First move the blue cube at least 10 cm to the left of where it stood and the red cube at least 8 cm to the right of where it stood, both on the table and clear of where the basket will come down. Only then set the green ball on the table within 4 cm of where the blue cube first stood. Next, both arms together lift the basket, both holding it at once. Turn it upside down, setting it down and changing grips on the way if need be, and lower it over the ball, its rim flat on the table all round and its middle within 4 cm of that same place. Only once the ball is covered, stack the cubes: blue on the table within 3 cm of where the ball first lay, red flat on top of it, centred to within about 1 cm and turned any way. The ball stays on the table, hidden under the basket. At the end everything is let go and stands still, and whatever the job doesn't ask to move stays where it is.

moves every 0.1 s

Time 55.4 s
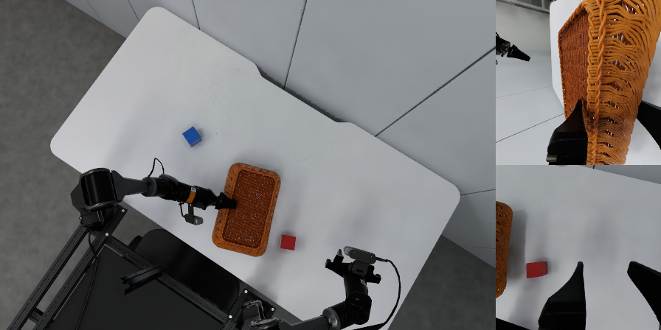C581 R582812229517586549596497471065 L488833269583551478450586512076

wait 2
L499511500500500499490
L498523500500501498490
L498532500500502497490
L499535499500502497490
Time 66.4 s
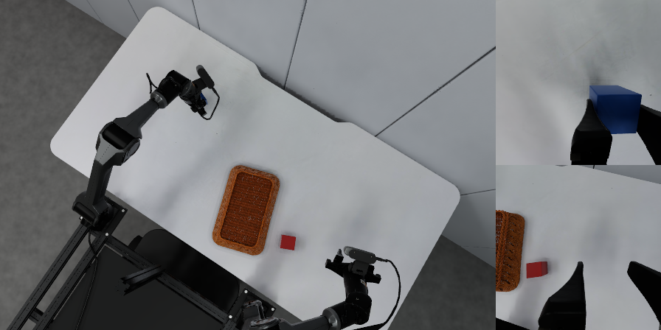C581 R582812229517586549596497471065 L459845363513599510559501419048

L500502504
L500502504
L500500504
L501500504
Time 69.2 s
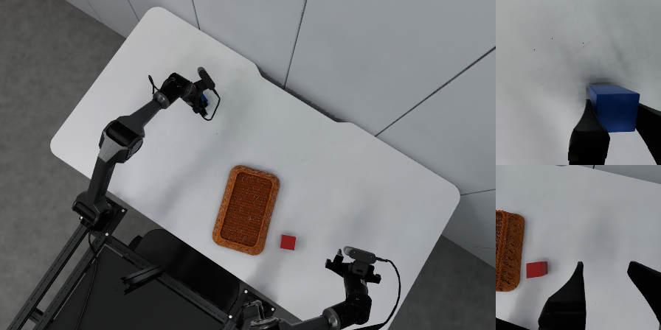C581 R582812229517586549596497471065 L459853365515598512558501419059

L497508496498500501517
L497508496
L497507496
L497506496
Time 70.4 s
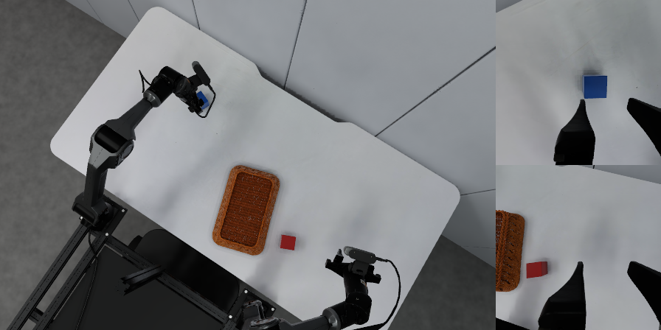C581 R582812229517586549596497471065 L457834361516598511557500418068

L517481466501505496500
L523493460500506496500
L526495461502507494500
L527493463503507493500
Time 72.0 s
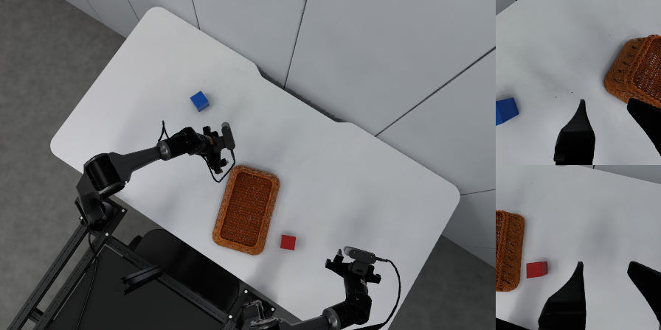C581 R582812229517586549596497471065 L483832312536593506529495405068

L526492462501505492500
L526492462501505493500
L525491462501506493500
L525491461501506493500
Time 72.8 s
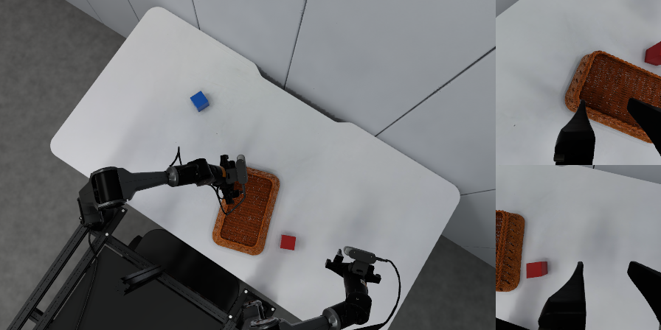C581 R582812229517586549596497471065 L498831286548588501514494401068

L524495461502506493500
L526495462502506493500
L527494462502506493500
L527493462502507493500
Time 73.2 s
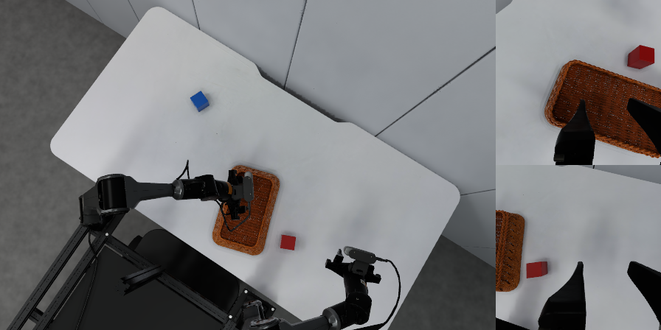C581 R582812229517586549596497471065 L505831273552585498507494400068

L527493462502507493500
L527493462502507493500
L526494461502506492500
L526493461502506492500
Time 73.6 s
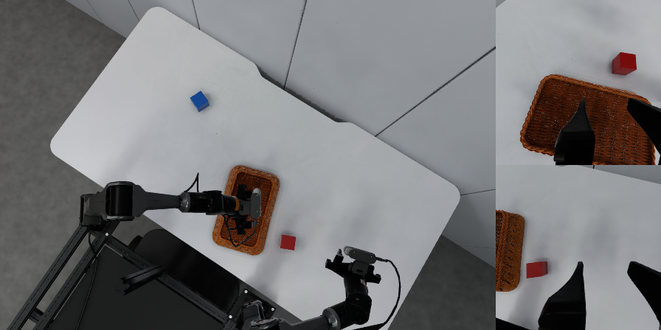C581 R582812229517586549596497471065 L511831263556583496500495400068

L526493461501507492500
L525492463501507493500
L524492464501506493500
L522493466501505493500
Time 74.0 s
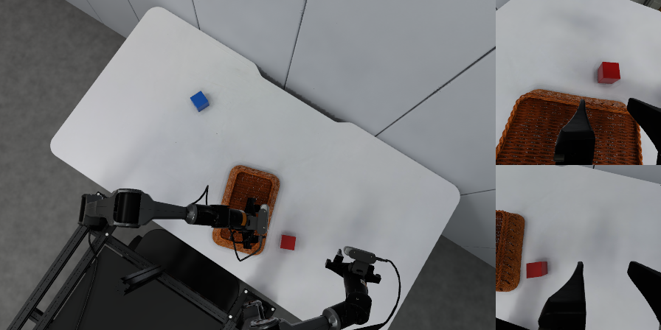C581 R582812229517586549596497471065 L518831250560580493492497400068

L521494468501505493500
L519497471501505494500
L518499473501505494500
L514505480501503495500
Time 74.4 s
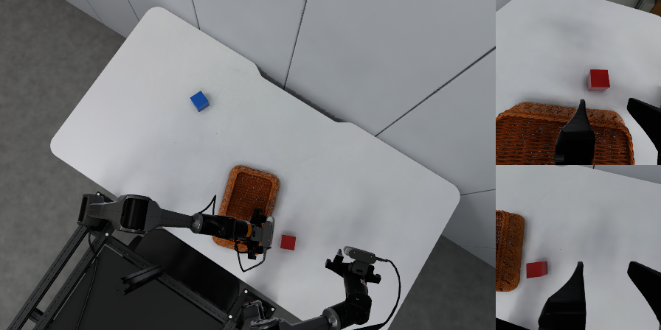C581 R582812229517586549596497471065 L523833242562578491487498401068

L512509485500502496500
L511511490500501496500
L512509493500501496500
L510503494500501496500
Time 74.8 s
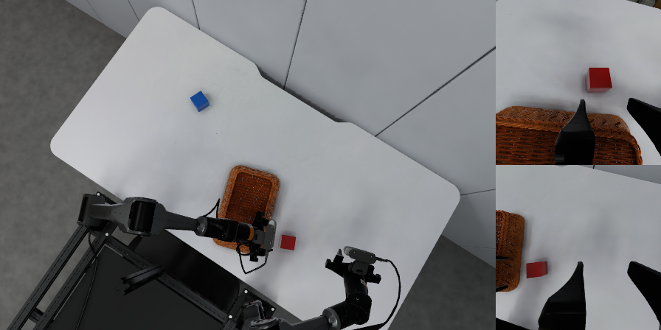C581 R582812229517586549596497471065 L525840241562578491486499401068

L511500493500501496500
L511498494500501496500
L511498494499501497500
L509497494500501497500
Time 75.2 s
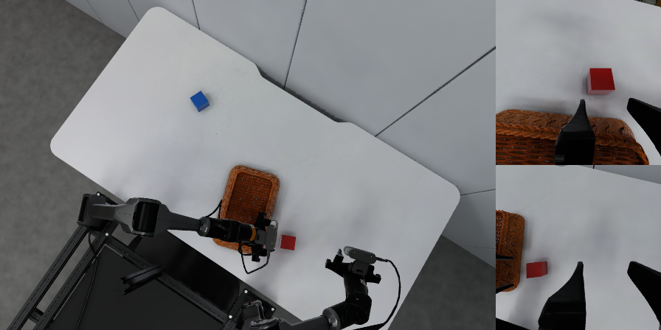C581 R582812229517586549596497471065 L526842240563577491486499401068

L510497494500501497500
L510498494500501497500
L511499494500501497500
L508497494
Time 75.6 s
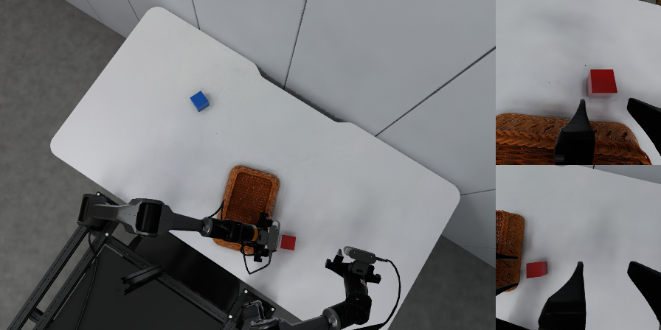C581 R582812229517586549596497471065 L528844240563577491486499401068

L506495495
L505493495500501497500
L506492495500501497500
L506492495500501497500
L505492495500501497500
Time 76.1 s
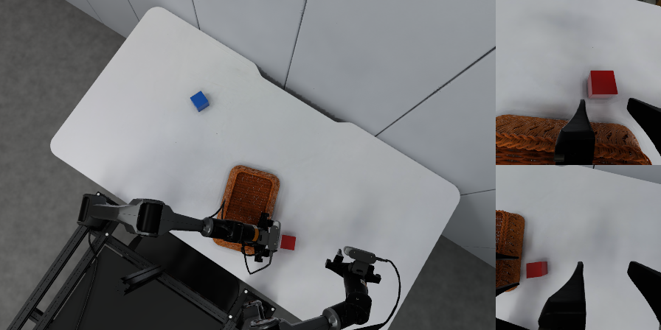C581 R582812229517586549596497471065 L529843240564577490486499401068

L504494495
L503496496
L502497498
hold
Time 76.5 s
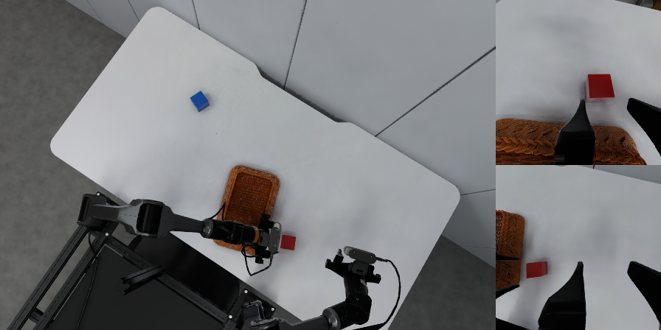C581 R582812229517586549596497471065 L529842239565576490485500401068

hold
hold
L507507499
L514515498
L520523496
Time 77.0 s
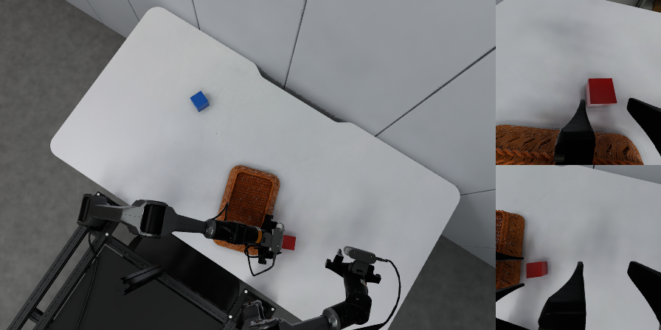C581 R582812229517586549596497471065 L533844238566574490485499401068

L522529496
L519528497
L514525498
L507516499500501502460
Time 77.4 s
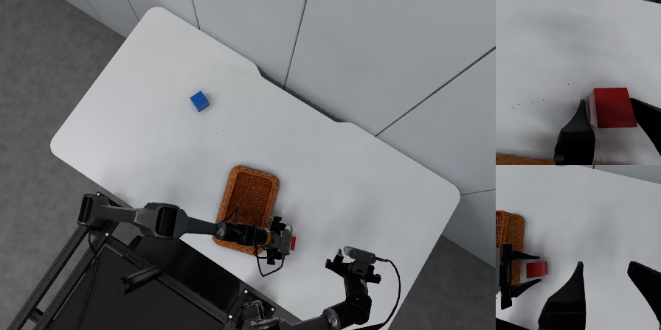C581 R582812229517586549596497471065 L540853237566574490485500401061

L501508500500501502460
L498504501499500502460
L498503502499500502460
L498503502500500502460
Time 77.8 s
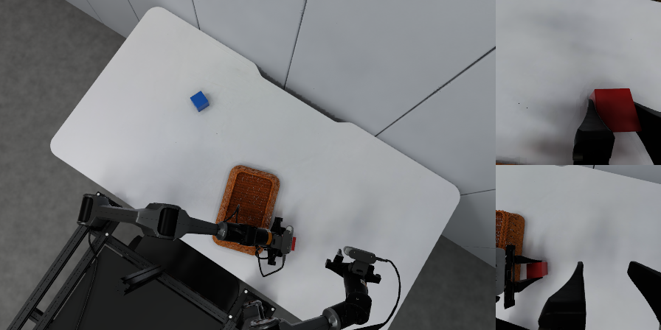C581 R582812229517586549596497471065 L540853236566574489484499401046

L498503502500500502460
L498490503
L498477503
L497456503
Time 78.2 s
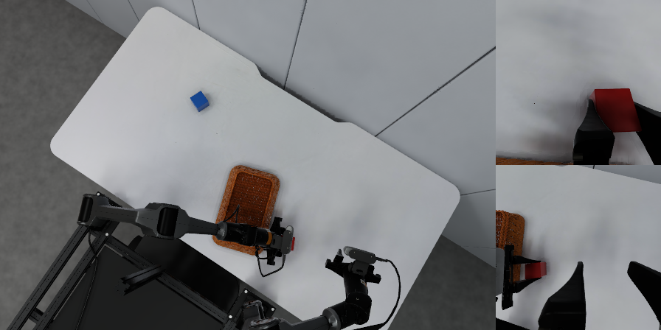C581 R582812229517586549596497471065 L539852236563577489484499401046

L498436503
L495436512
L491445520500499497490
L484467529
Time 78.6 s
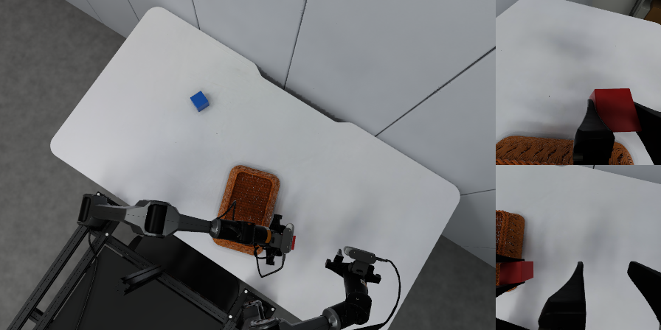C581 R582812229517586549596497471065 L537834239564576489484499401046

L479486535
L477494538500498499490
L479494537
L481490537500498496490
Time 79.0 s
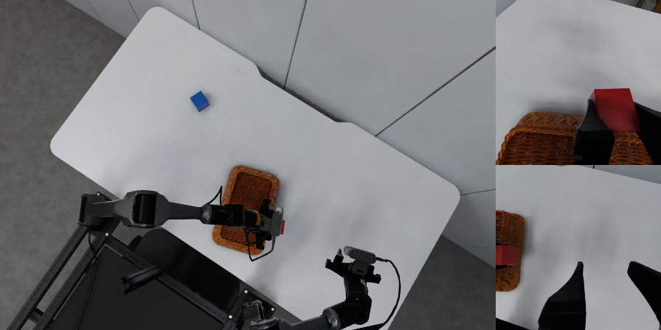C581 R582812229517586549596497471065 L528835252562578490486498401046

L481489536501499496490
L481489536501499496490
L480490537501499497490
L480490537501498497490
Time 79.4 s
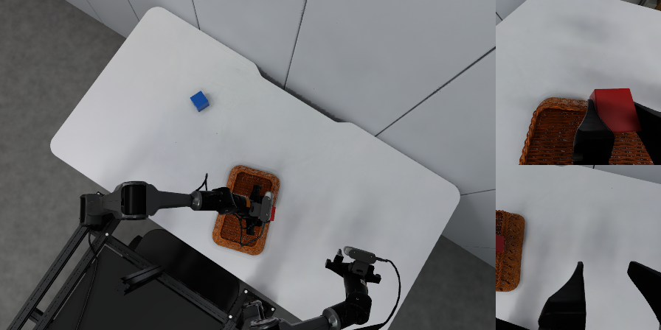C581 R582812229517586549596497471065 L521834262563577490486498401046

L480491537501498497490
L479492538501498497490
L479492538501499497490
L478492538
